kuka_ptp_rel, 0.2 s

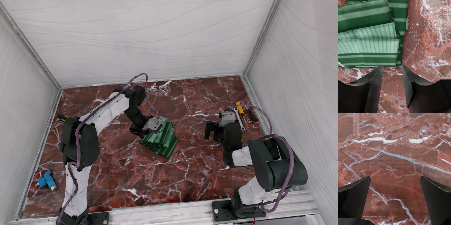R joints 1 91 16 53 0 3, 362 -293 47, 93 2 -38, 1 -100 -5, 89. L joints -30 128 110 -76 30 93, 341 51 80, -30 -41 -86, -84 54 4, 32. Camera -89 -33 854, 57 -4 -82, -9 -100 -1

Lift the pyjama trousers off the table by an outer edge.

L: PTP_REL {A1 -0.26, A2 -0.02, A3 -0.84, A4 0.88, A5 0.02, A6 -0.31}
L: GRIP(32.0)
